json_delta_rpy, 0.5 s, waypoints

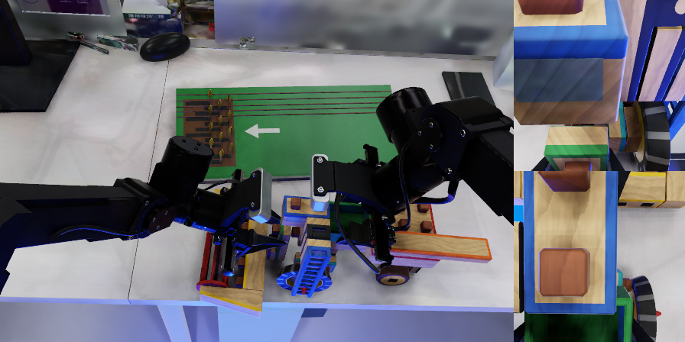R 310 -126 131, -1 39 -92, 100 0 -1, 52. L 311 -35 83, 0 -92 -39, -100 0 -1, 31. Camera -10 8 700, 57 0 -82, 7 -100 5

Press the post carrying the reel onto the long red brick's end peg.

{"right": {"position": {"x": 0.1, "y": -0.1, "z": 0.0}, "rotation": {"roll": -0.1, "pitch": 0.0, "yaw": -0.1}, "grip": 0.13}, "left": {"position": {"x": 0.0, "y": -7.2, "z": -0.7}, "rotation": {"roll": 0.1, "pitch": 0.1, "yaw": 0.1}, "grip": 0.00}}
